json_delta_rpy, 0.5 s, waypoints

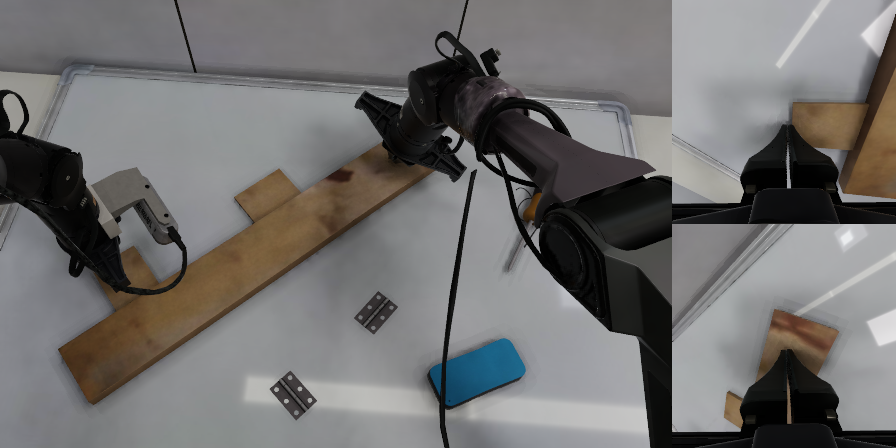R 503 -80 42, 32 14 -94, -49 -82 -28, 0. L 327 300 25, 7 8 -99, -75 -66 -11, 0. Camera 10 -23 704, 49 3 -87, 6 -100 0

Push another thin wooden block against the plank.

{"right": {"position": {"x": -10.5, "y": 2.0, "z": -15.8}, "rotation": {"roll": -0.6, "pitch": 2.5, "yaw": 0.0}}, "left": {"position": {"x": 2.8, "y": 0.1, "z": 12.3}, "rotation": {"roll": -0.1, "pitch": -0.3, "yaw": 0.3}}}
